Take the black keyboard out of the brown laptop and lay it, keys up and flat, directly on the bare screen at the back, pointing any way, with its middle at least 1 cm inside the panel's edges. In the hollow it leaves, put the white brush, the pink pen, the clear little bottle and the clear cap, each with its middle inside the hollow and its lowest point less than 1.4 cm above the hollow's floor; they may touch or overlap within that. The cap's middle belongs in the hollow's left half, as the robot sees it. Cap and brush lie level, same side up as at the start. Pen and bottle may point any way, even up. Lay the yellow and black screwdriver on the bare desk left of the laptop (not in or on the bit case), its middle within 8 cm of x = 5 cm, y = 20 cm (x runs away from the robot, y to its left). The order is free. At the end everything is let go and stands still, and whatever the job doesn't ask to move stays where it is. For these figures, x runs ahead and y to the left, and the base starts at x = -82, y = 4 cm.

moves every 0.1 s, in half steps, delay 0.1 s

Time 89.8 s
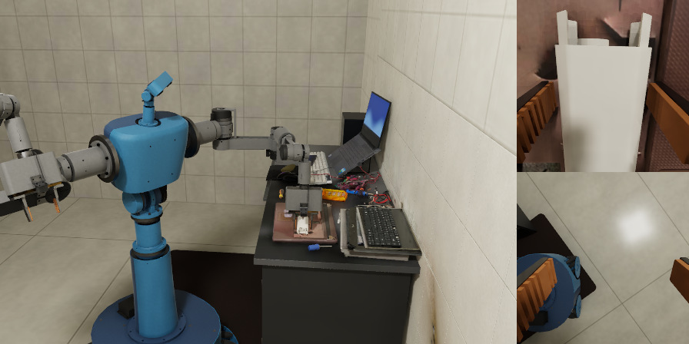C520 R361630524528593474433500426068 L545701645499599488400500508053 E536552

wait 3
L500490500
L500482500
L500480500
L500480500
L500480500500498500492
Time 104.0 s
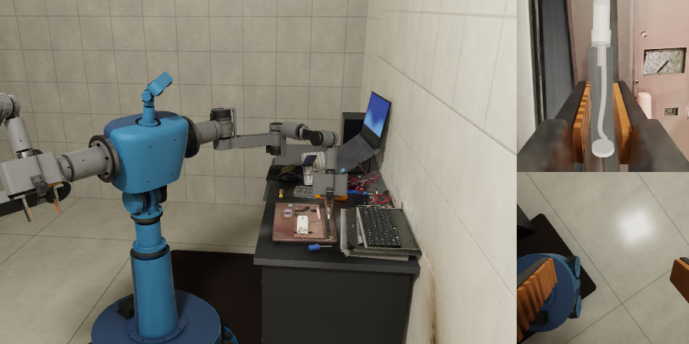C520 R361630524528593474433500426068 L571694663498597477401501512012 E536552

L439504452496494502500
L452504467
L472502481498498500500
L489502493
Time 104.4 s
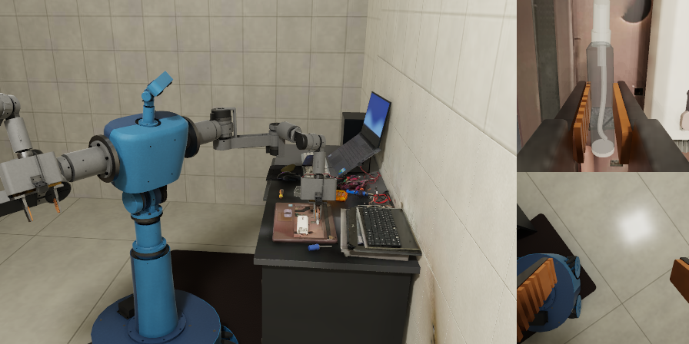C520 R361630524528593474433500426068 L559695653498597475400500508012 E536552

hold
hold
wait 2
L500510498
L500520500
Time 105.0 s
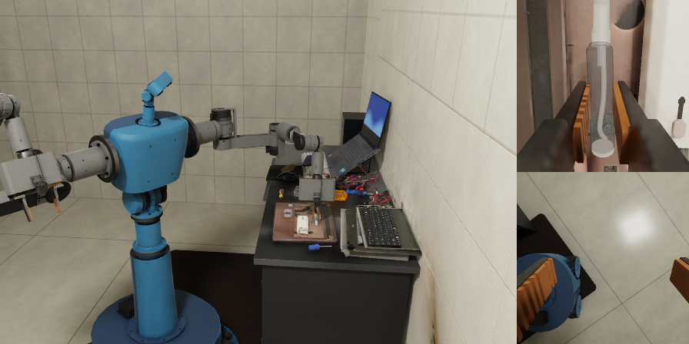C520 R361630524528593474433500426068 L559696653498597475400500508012 E536552

L500524500
L500524500
L500518500
L500514500
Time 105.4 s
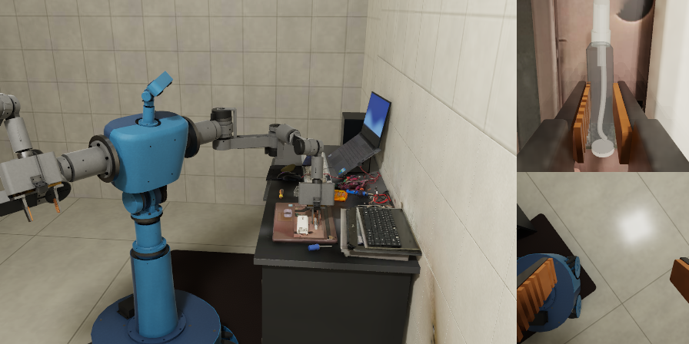C520 R361630524528593474433500426068 L559700653498597475400500507012 E536552

L500508500500502500514
L500502500500502500510
hold
hold
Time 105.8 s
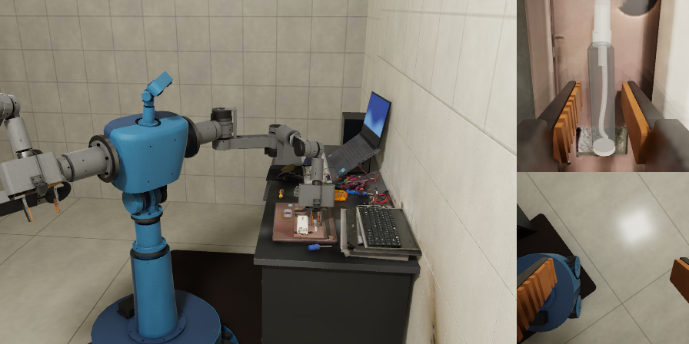C520 R361630524528593474433500426068 L559702653498597475400500508022 E536552

hold
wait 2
L500490500
L500480500
L500476500500500500523
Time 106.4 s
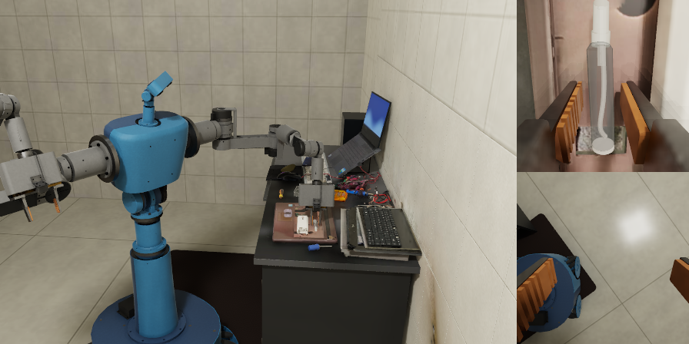C520 R361629524528593474433500426068 L559700653498597475400500508022 E536552

L500476500500500500523
L500478500500500500506
L500478498
L500478498
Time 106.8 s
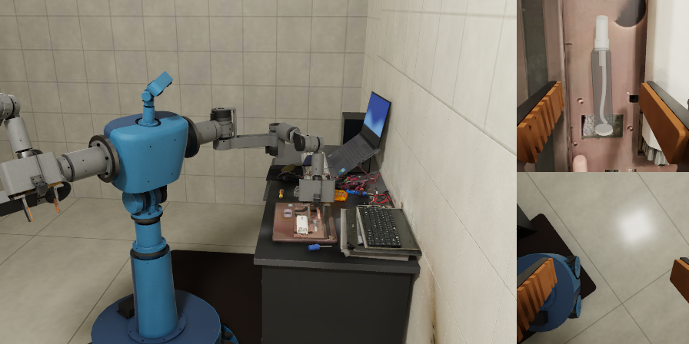C520 R361629524528593474433500426068 L559695653498597475400500508045 E536552

L500476500
L500486500
hold
hold
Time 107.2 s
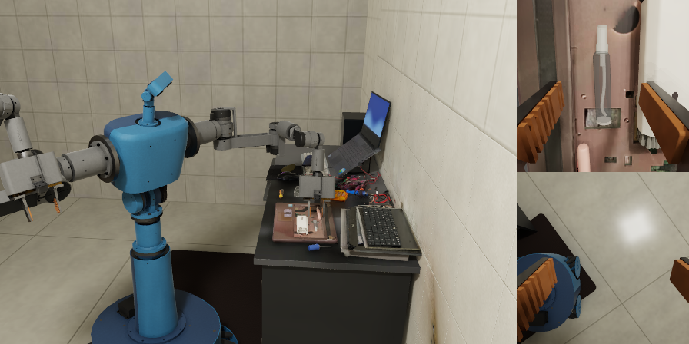C520 R361629524528593474433500426068 L559692653498597475400500508045 E536552

hold
L492498505502498502500
L472496521506498501500
L446492540512500503500
L430490558518500502500
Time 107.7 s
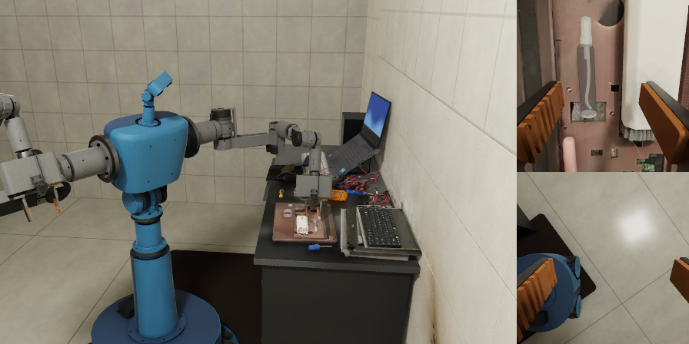C520 R361629524528593474433500426068 L552692657496598480400497508045 E536552

L423490571522498500500
L426488576522498498500
L436490573520498496500
L452492560515498494500
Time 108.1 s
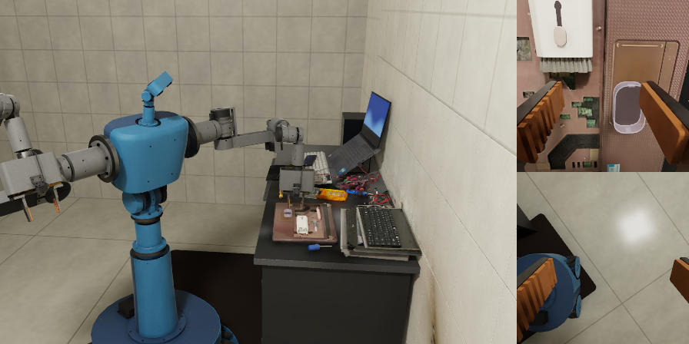C520 R361630524528593474433500426068 L538690671497600494400497506045 E536552

L472494537510498495500
L490498515
hold
hold
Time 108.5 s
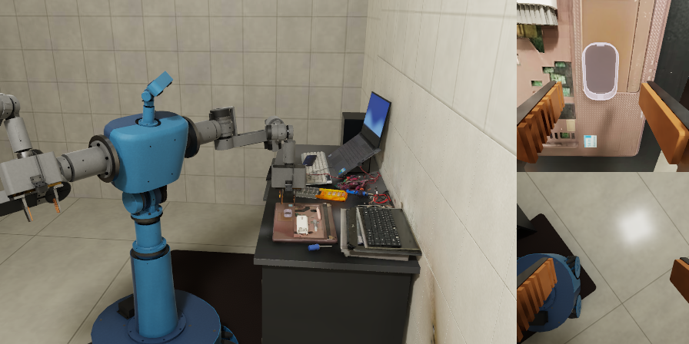C520 R361630524528593474433500426068 L533689677499600500400499504045 E536552

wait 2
L500510500
L502518498
L500522498500502500500
L500524500
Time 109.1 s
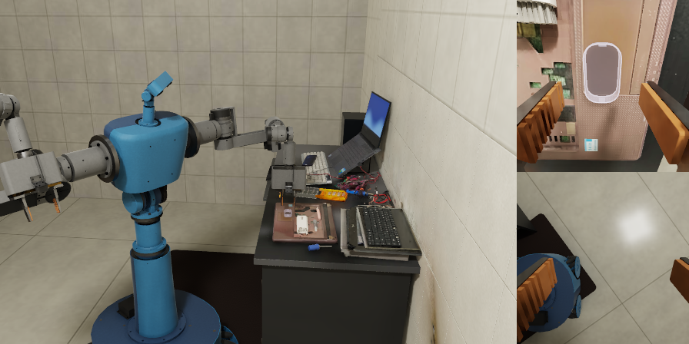C520 R361630524528593474433500426068 L533691677500600500400500504045 E536552

L502524500
L502522498
L500522498500502500500
L500522500
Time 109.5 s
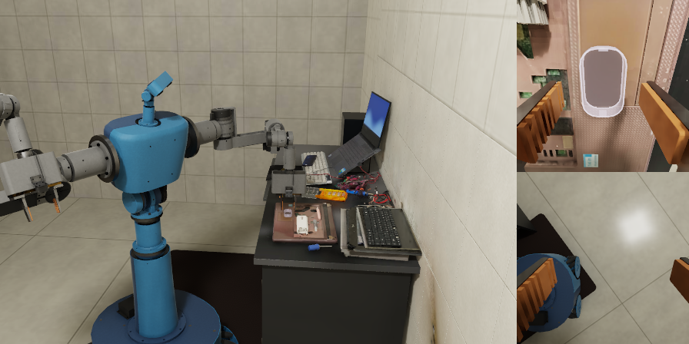C520 R361630524528593474433500426068 L533696677500600500400500505045 E536552

L500514500
L500512500
L500514500
L498510500
